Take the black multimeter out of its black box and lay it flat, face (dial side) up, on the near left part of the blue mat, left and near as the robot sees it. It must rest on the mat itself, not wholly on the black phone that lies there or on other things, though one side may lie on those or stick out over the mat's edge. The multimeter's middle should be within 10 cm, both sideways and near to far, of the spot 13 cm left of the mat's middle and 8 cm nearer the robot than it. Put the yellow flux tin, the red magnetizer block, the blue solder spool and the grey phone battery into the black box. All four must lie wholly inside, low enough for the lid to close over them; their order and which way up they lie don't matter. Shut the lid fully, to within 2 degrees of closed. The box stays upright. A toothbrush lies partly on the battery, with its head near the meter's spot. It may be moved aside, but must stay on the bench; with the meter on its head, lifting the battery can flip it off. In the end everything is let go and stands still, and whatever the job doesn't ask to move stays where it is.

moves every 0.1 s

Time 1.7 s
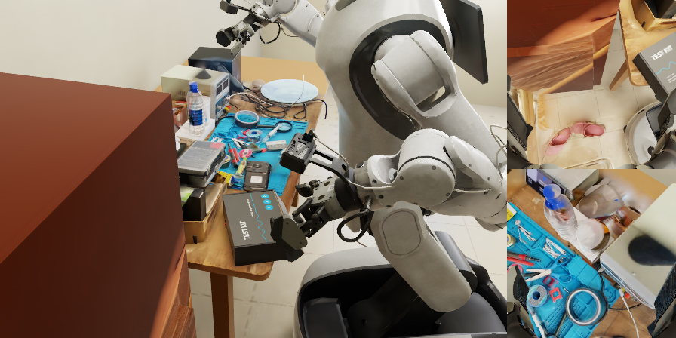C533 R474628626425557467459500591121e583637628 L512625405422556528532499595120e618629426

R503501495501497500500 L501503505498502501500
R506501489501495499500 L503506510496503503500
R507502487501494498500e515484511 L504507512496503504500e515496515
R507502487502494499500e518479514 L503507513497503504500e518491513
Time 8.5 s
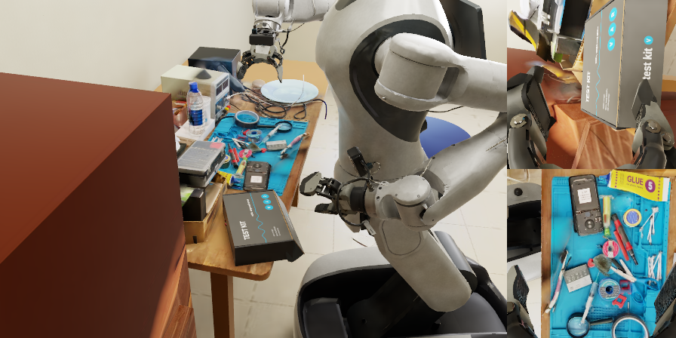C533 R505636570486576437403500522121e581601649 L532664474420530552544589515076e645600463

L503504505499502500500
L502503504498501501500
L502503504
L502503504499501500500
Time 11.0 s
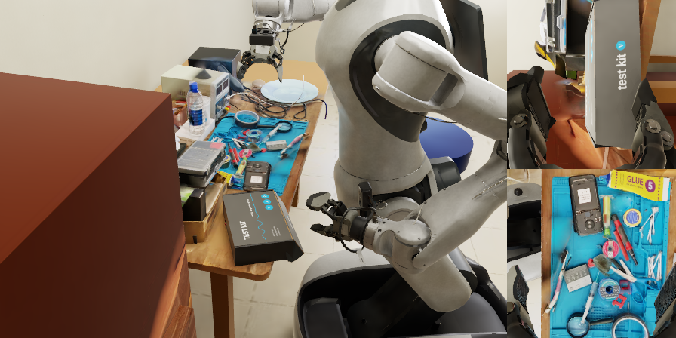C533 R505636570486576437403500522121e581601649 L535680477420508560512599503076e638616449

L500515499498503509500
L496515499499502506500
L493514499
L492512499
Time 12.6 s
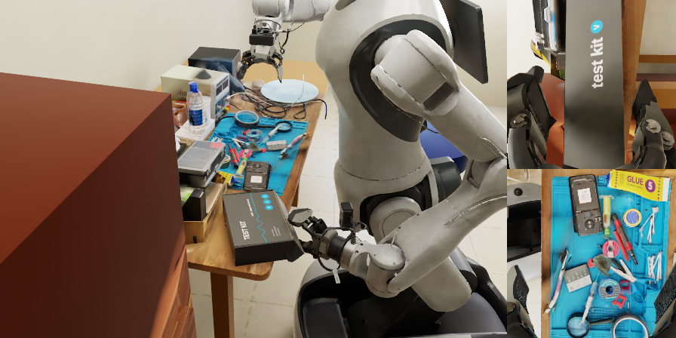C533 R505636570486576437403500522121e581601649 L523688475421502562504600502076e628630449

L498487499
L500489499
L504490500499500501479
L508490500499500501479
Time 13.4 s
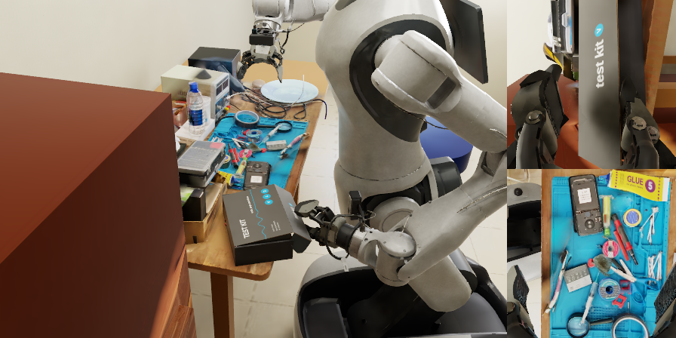C533 R505636570486576437403500522121e581601649 L528679476422502562503600501044e633623449

L505489501500500500488
L500491499500500500477
L495491497500500500479
L493488497500500500476
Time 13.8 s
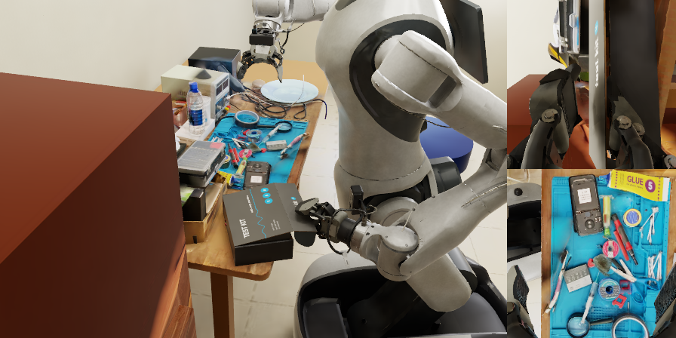C533 R505636570486576437403500522121e581601649 L527675476422502562504600502015e635621449

L493487497499500500486
L493486498499500500494
L495490498
R500501499501499500500 L495490498
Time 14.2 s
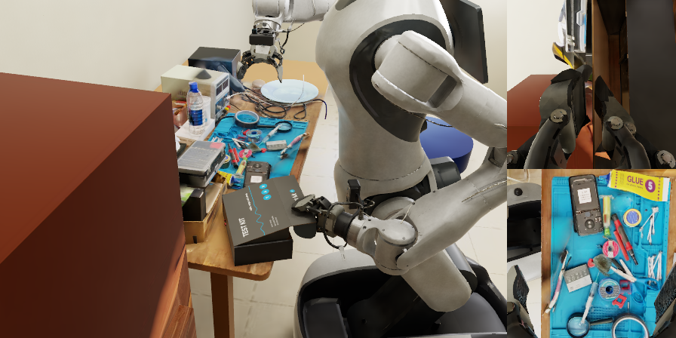C533 R505636570486576437402500522121e581601649 L525671475422503562504600501002e636619448

R500502498 L494489498
R499503497501498500500 L492486498
R500503496502498500500 L492486498
R500503496502498500500 L492486498
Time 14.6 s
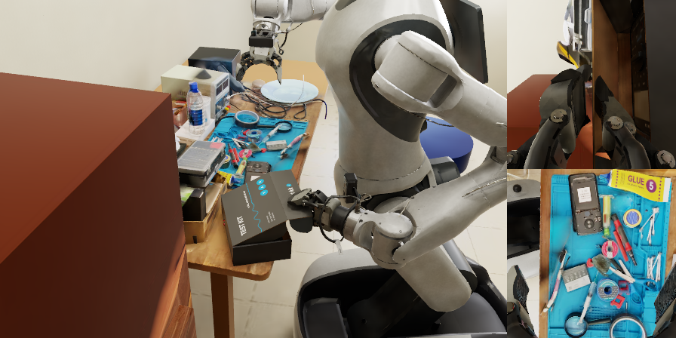C533 R504637569487578438402500520121e579600650 L522666475422503562504600501002e636618447

R500503496502497500500 L493486498e500496490
R500503496502497500500 L493486498e500495488
R499502497 L494488499
R499502497501499500500 L493489499
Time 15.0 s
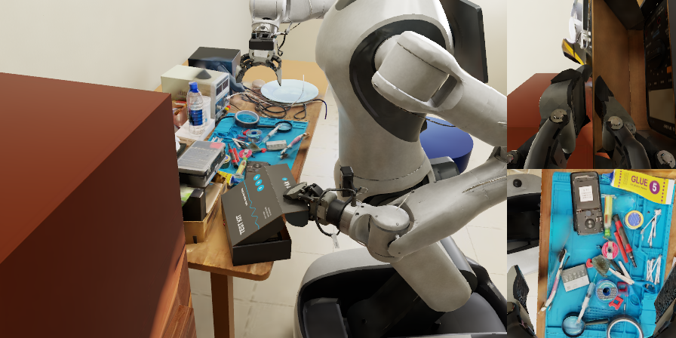C533 R504638568489579440402499517121e576598650 L520661474422503562504600501002e636617444

R499502497502498500500 L491489498
R499503496 L489488498
R499503496502498500500 L488488498
R499502497 L488488498e496501488
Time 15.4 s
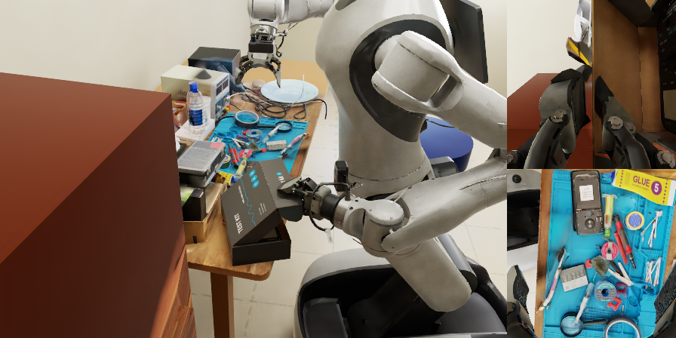C533 R504639566490580441401499515121e573596651 L516657473422503562504600501002e635618442

R499502497502498500500 L489489497e496500486
R499503497 L489489498500500500500
R499503497501498500500 L489490498
R499503496502497500500 L488490498501500496500
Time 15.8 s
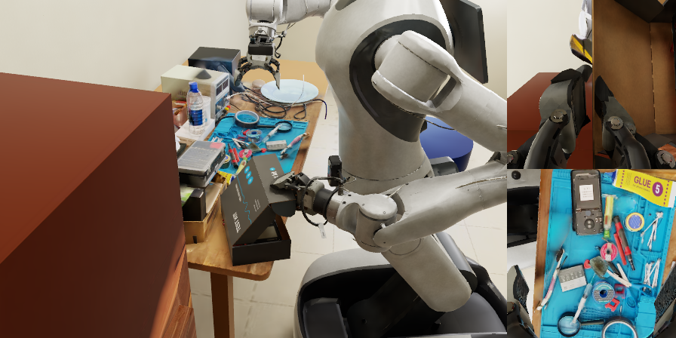C533 R503640565492581443401499513121e569595651 L512653473422504562506600502002e634618438

R499504495503496500500 L488490497501500493500
R499505494503496500500 L488490497501500493500
R499505494503497500500 L488491497501500492500
R500504495503498499500 L490493498500500494500e495499486
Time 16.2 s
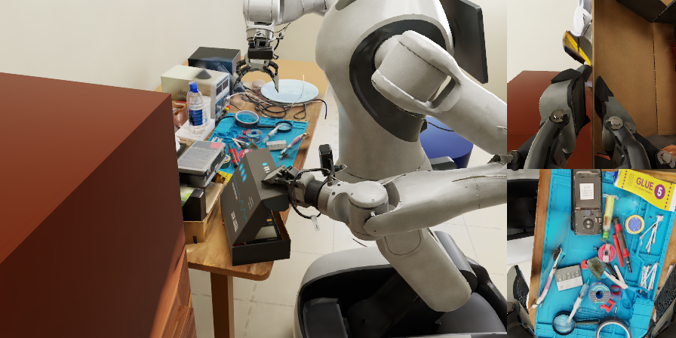C533 R503641563494584445400498508121e564591651 L507649472423511562518598504002e632618434

R500505495503497499500 L490493498500500494500e494500486
R499506494503496500500 L489492498501500492500
R499506494503496500500 L488491497501500491500
R500506494503496499500 L488492497501500492500
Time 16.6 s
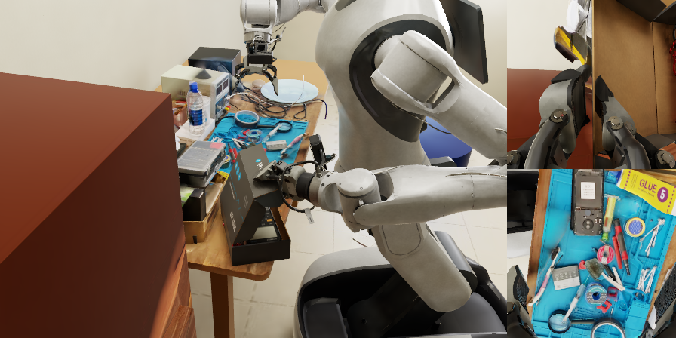C533 R502643561496586448400498503121e558588651 L503647471425520563530595506002e629619429

R499506494504496499500 L487493498501500492500
R499506494504496500500 L486493497501500491500
R499506493503496500500 L486493497501500491500
R500506493503497499500 L486494497501500492500
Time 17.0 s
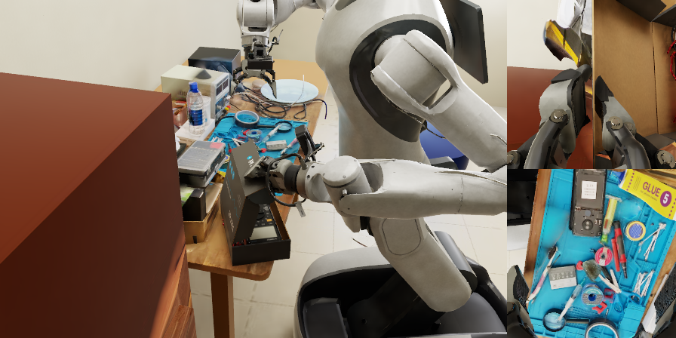C533 R501645558499588452400498498121e551584650 L498645470428528563543590509002e623623424

R499506494504496499500 L486494497501500492500
R499506493504496500500 L486494497501500491500
R499507492504496500500 L485494498501500490500e473509482
R500506493503496499500 L487494498501500493500e477503481
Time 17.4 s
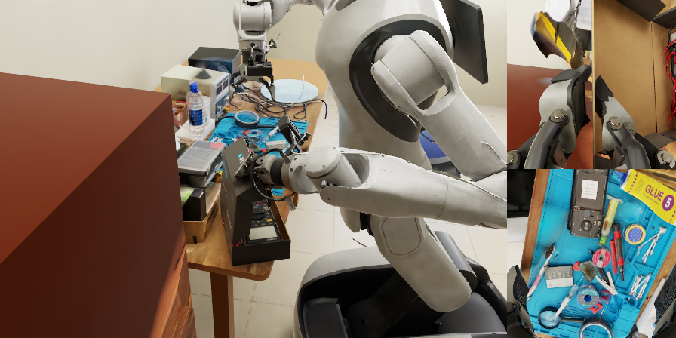C533 R501647555501590457400498493121e544580647 L492643469432537564556582511002e614628419

R500507492504496499500 L490495498501501492500
R499508490504496500500 L492495499502501490500
R500508488505496500500 L490494498502500490500e474501483
R500506492503497500500 L492495499501500494500e483492480
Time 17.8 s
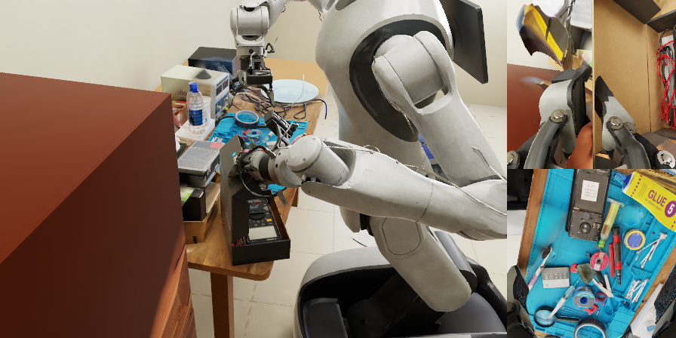C533 R500650551504592462401499489121e535576643 L489642469439545565567573513002e605629414

R500505491503497500495 L495497499500501494500
R499506490504498500495 L494497499501500492500
R500507487504497500500 L491495499501500491500e477491481
R501507489503497500500 L492495499501500492500e479483476
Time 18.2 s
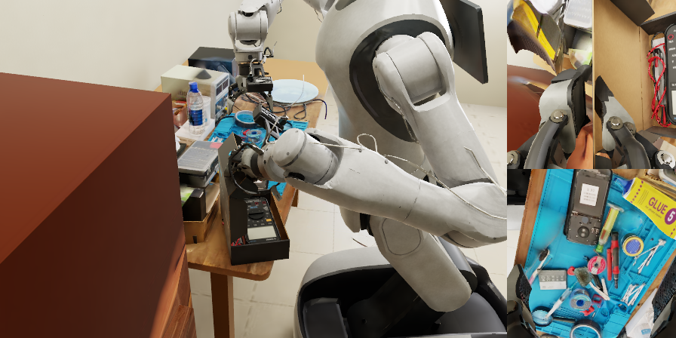C533 R500652547504594466401499486117e528573638 L487642468445551566576563514002e597627407

R501506488503497500495 L493497498501500493500
R501506487504498500495 L493497498501500492500
R501507486504498500500 L492496498501500491500e476472475
R501506488503498500500 L492497498501500492500e478465473
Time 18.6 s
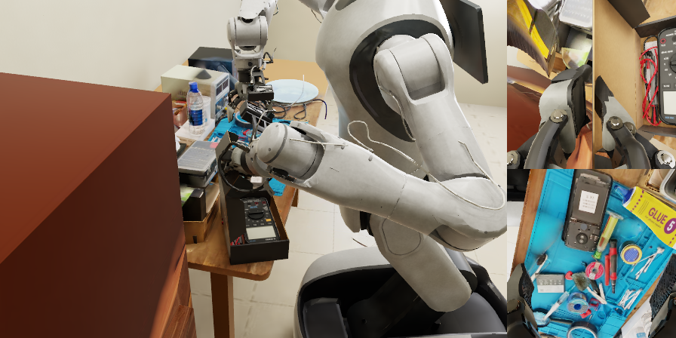C533 R500654543505595470401500484113e522571633 L485641468451555568583554516002e590620400

R501506489503499500494 L493499498500501492500
R501506488503499500494 L493499498501501491500
R502507487503499500500 L492497498501500490500e476463482
R502506488 L492497498501500492500e478461483
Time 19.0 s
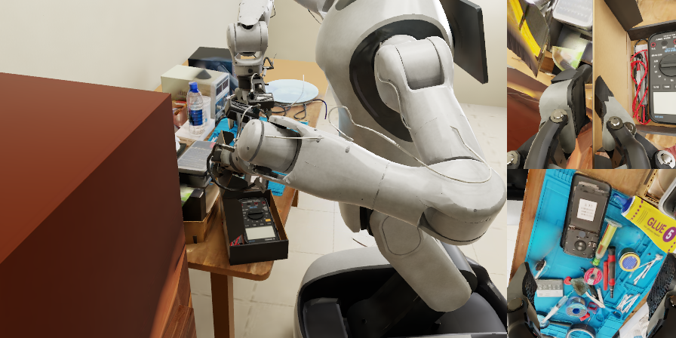C533 R500657537504597474401500483107e515570626 L483641468461560569590540517002e580607392

R502505488503499500494 L494499497500500493500
R501506487503499500494 L494499498501500493500
R502506486503499501500 L493499498501500493500e483491498
R502506488 L493498498501500494500e484491498
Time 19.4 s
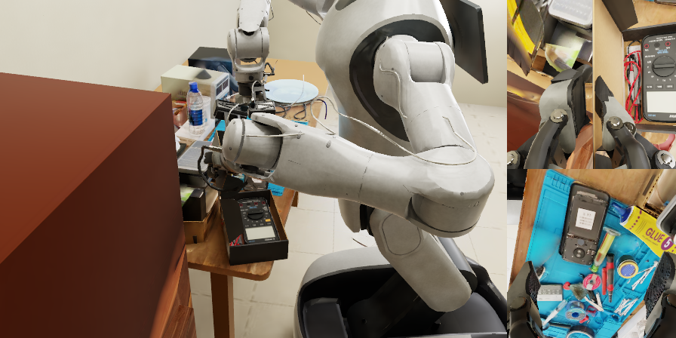C533 R500659533504597477401500483102e511569620 L481640467467563570594530517002e574601390

R502505488503499500494 L496497498500500497515
R502506487503500500494 L498495499499500499515
R502506486503499500500 L500495500499500500510
R502506488 L501495501e500486497
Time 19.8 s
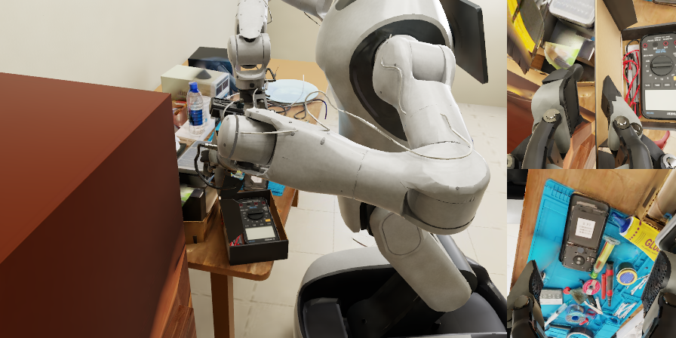C533 R500661527504598481402500482097e506569612 L480639467469564570595527517016e571599389

R501503493 L501497501e500485497
R501503494502500500494 L502495500
R501503492502500501494 L502491500
R502504491 L502490501
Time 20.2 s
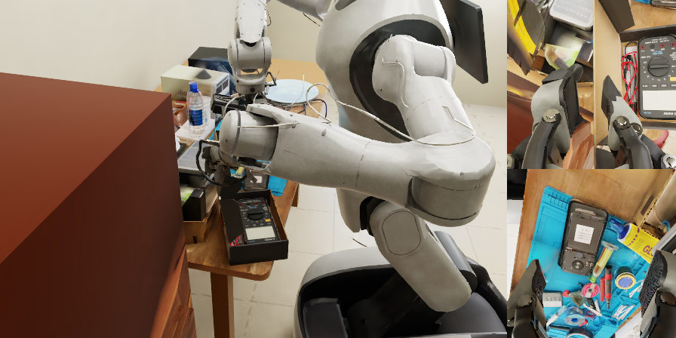C533 R501663524503599483402500482092e504570607 L481637467469564570595527517016e572594388

R501504493502500500500 L501491500
R500503493 L501491500
R501502493 L501492500
R501503495 L501493501
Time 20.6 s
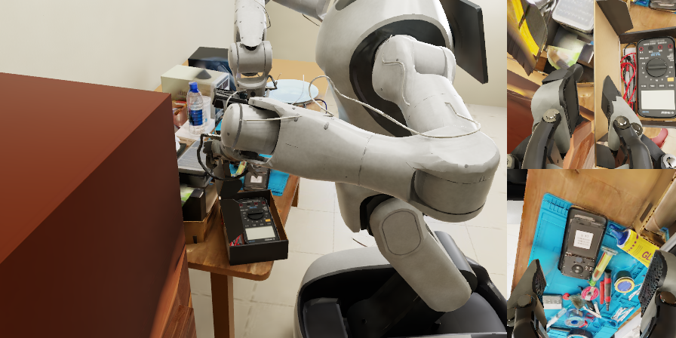C533 R501664522503599485402500483092e502570604 L482634467469564570595527517016e572592388

R501502497 L501494501e500489499
Re499495494 L500494500e500489499
Re500494495 L501494500
R499500502 L501494501
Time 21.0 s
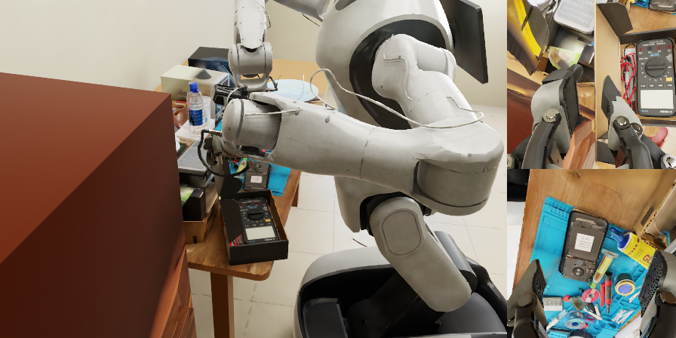C533 R501664521503599485402500483092e502569602 L482632467469564570595527517016e572588388

L501494501
L501495501
L501495500
L501494500
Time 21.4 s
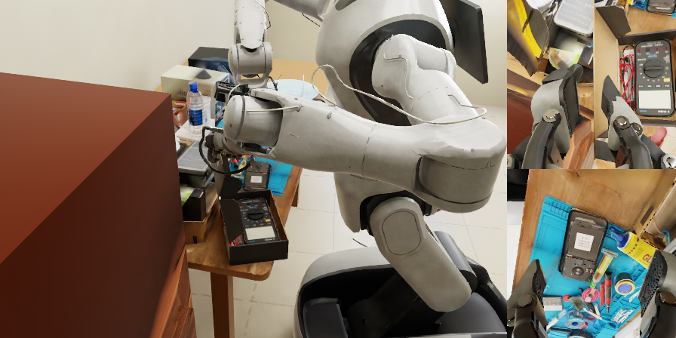C533 R501664521503599485402500483092e502569602 L483631467469564570595527517016e573587387

L500494500
L500494501
L501495501
L501495500
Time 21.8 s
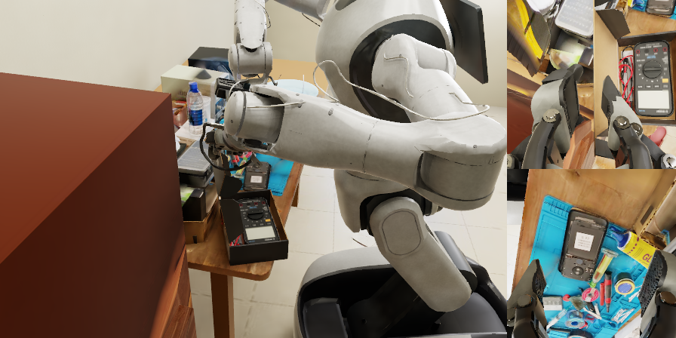C533 R501664521503599485402500483092e502569602 L483629467469564570595527517016e573586387

L500496500
L500497501
hold
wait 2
L504499497501500500510
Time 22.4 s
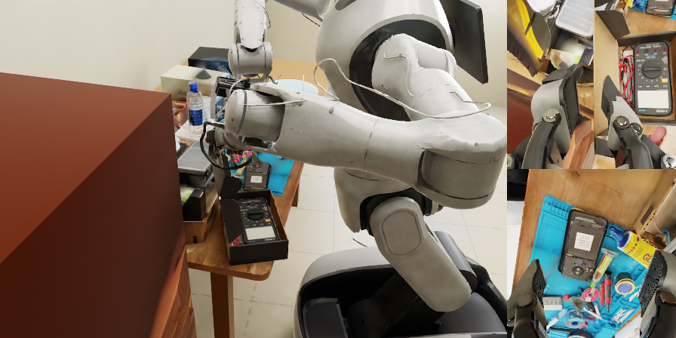C533 R501664521503599485402500483092e502569602 L484628467469564570595527517018e574584387

L509500493501500500510
L512503489499500500506
L513504489
L513504490
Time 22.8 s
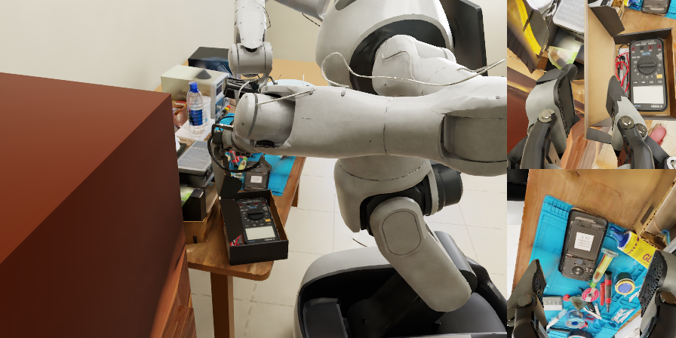C533 R501664521503599485402500483092e502569602 L488628464468563571594528517025e578571388

L513504490
L511503491
R500500496501500500500 L511503491499500500515
R501501492 L511502491499501501515
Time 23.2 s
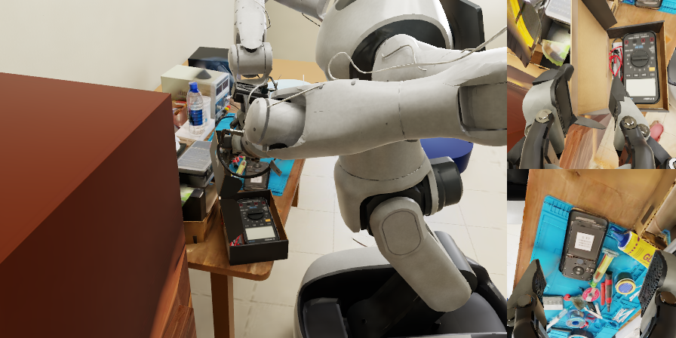C533 R501664520503599486401500483092e502569601 L492629461469563571594528517034e582561390

R501502489 L512502490499501501509
R502502488 L512502490e507476509
R503502488 L512502491499501500500e506477510
R503502489 L513504490
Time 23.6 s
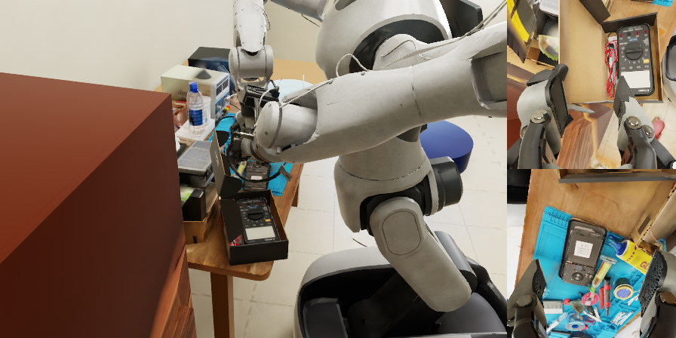C533 R501665516503599486401500483092e500569597 L497629457469564571594530515039e585553394

R503503490501499500500 L512503491499501501500
R502503488e497498483 L512503491499501502527
R503503485e497497481 L512502491499502502527
R502503485 L512502491498502502517
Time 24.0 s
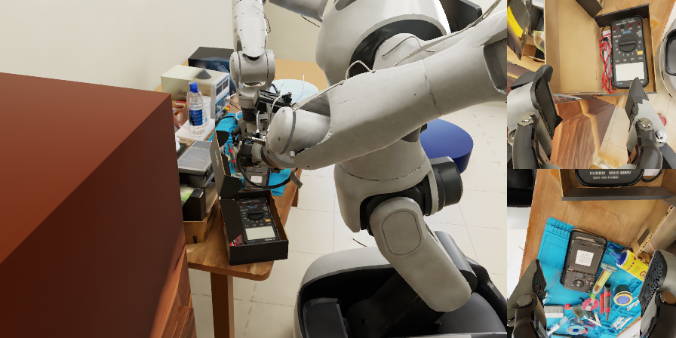C533 R502666512503599486402500483092e499569592 L501630454469564571594532513063e588549396

R502503485 L511502491498502503500
R503503485501500500500 L512503491499502503500
R504503485 L512503490499502502500
R503502486 L511502492499502501500
